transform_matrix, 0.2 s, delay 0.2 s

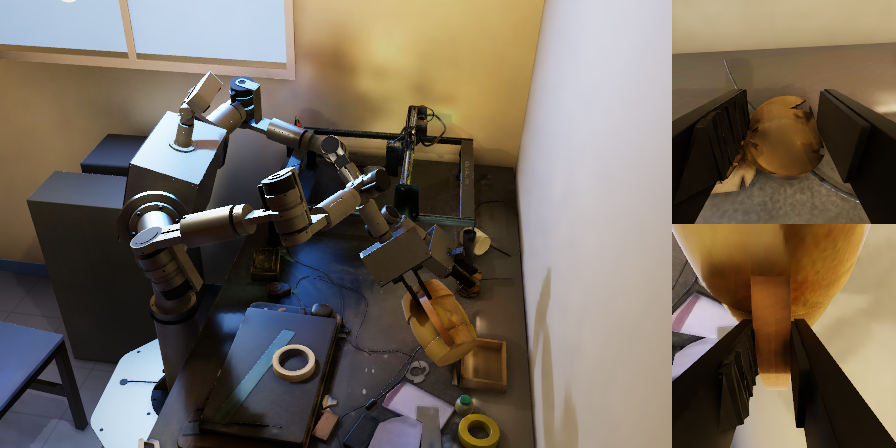R 583 -255 218, 56 -25 -79, 82 32 48, 19. L 731 42 51, 80 -12 -59, -15 -99 -1, 48. Camera 510 -1498 1265, -9 82 -56, 99 10 0
right matrix: -0.133 0.819 0.557 0.583 0.914 0.319 -0.251 -0.255 -0.383 0.476 -0.792 0.218; gripper: 0.019
left matrix: 0.585 -0.150 0.797 0.731 -0.093 -0.989 -0.118 0.042 0.805 -0.005 -0.593 0.051; gripper: 0.048

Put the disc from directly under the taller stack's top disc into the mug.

right matrix: -0.135 0.819 0.557 0.583 0.914 0.321 -0.250 -0.255 -0.383 0.476 -0.792 0.218; gripper: 0.000
left matrix: 0.584 -0.149 0.798 0.732 -0.090 -0.989 -0.119 0.041 0.807 -0.002 -0.590 0.063; gripper: 0.046
